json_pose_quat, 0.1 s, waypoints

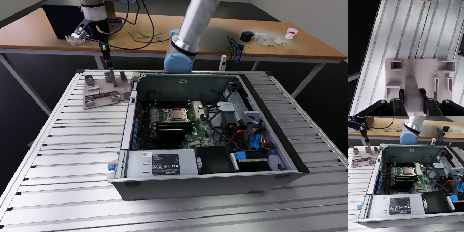R 82 -334 140, 0 1 -100, 96 27 0, 30. Camera 732 -108 506, -65 10 -75, 7 100 7
{"arm": {"position": [0.082, -0.334, 0.140], "rotation": [0.002, -0.604, -0.797, -0.002], "gripper": 0.030}}

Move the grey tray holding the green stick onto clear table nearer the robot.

{"arm": {"rotation": [0.002, -0.603, -0.798, 0.002], "gripper": 0.005}}
